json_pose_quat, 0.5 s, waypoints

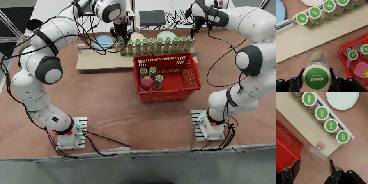R 539 -433 346, 0 0 -100, 71 -70 0, 66. L 468 91 392, 2 4 -100, -40 -91 -4, 54. Camera -293 11 1165, 44 -1 -90, -6 -100 -2
{"right": {"position": [0.539, -0.433, 0.346], "rotation": [0.001, -0.922, -0.387, 0.002], "gripper": 0.066}, "left": {"position": [0.468, 0.091, 0.392], "rotation": [0.020, -0.978, 0.205, -0.008], "gripper": 0.054}}

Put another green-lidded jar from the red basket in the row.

{"right": {"position": [0.538, -0.433, 0.346]}, "left": {"position": [0.605, 0.175, 0.284], "rotation": [0.003, -0.933, 0.359, 0.002], "gripper": 0.014}}
